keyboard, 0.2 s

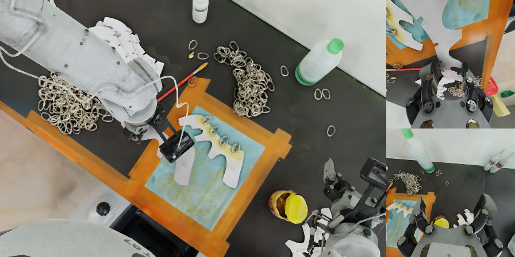R 327 716 20, 38 57 72, 88 0 -47, 120. L -110 854 129, 2 99 -16, -74 -9 -67, 49. Camera 927, 0 99 15, 100 0 0

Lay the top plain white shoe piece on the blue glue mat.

L> d12 s27 q2 x43
